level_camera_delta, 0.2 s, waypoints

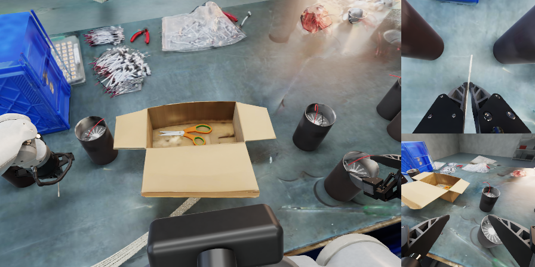R 387 583 311, -42 60 69, 86 2 51, 82. L -433 755 378, -7 98 16, 92 0 39, 3. Camera 849, 0 82 58, 100 0 0

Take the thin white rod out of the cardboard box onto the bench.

L499530498499500500497
